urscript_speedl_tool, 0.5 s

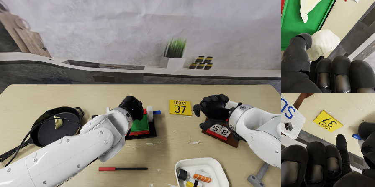R 214 463 312, -26 97 0, 1 0 -100, 30, tips -42 -143 186, -24 -179 187, -26 -129 97, -21 -133 86, 2 -125 79. L -41 507 359, -2 98 21, 26 -20 95, 12, tips -27 137 198, -11 154 190, -20 121 110, -9 124 99, -1 121 84. Camera 615, -1 72 70, 100 1 0

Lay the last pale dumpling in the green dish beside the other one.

speedl(in_tool([0.000, 0.000, 0.000, 0.00, 0.00, 0.00]), a=5) # right
rq_move(174) # right
set_thumb([0.000, 0.000, 0.000]) # right
set_index([0.000, 0.000, 0.000]) # right
set_middle([0.000, 0.000, 0.000]) # right
set_ring([0.000, 0.000, 0.000]) # right
set_little([0.000, 0.000, 0.000]) # right
speedl(in_tool([-0.031, -0.003, 0.026, -0.01, 0.01, -0.03]), a=5) # left
rq_move(255) # left
set_thumb([0.000, 0.000, 0.000]) # left
set_index([0.000, 0.000, 0.000]) # left
set_middle([0.000, 0.000, 0.000]) # left
set_ring([0.000, 0.000, 0.000]) # left
set_little([0.000, 0.000, 0.000]) # left
